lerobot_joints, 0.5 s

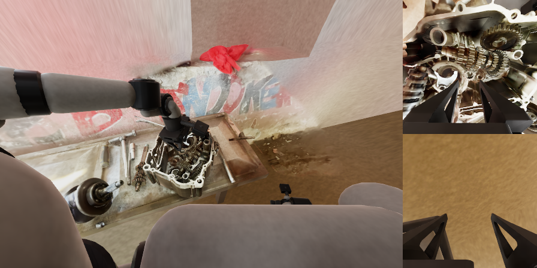R joints 35 21 14 -109 5 56 -2, 290 -358 -269, 24 -20 -95, -14 -98 17, 89. L joints -77 63 -82 -123 6 30 -62, 396 134 119, -4 -13 -99, -95 30 0, 42. Torso joints 291. Base. Camera 65 60 516, 69 0 -72, 0 -100 0
{"right_j1.pos": 35.1, "right_j2.pos": 21.0, "right_j3.pos": 14.3, "right_j4.pos": -108.7, "right_j5.pos": 5.2, "right_j6.pos": 55.9, "right_j7.pos": -2.4, "right_grip.pos": 99, "left_j1.pos": -76.6, "left_j2.pos": 63.4, "left_j3.pos": -82.2, "left_j4.pos": -123.4, "left_j5.pos": 6.3, "left_j6.pos": 29.5, "left_j7.pos": -61.8, "left_grip.pos": 47, "t1.pos": 290.6, "forward.pos": 0.0, "left.pos": 0.0, "turn_left.pos": 0.0}

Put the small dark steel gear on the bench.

{"right_j1.pos": 35.1, "right_j2.pos": 21.0, "right_j3.pos": 14.3, "right_j4.pos": -108.7, "right_j5.pos": 5.2, "right_j6.pos": 55.9, "right_j7.pos": -2.4, "right_grip.pos": 99, "left_j1.pos": -74.3, "left_j2.pos": 61.9, "left_j3.pos": -83.0, "left_j4.pos": -122.1, "left_j5.pos": 4.8, "left_j6.pos": 29.2, "left_j7.pos": -59.7, "left_grip.pos": 49, "t1.pos": 290.6, "forward.pos": 0.0, "left.pos": 0.0, "turn_left.pos": 0.0}
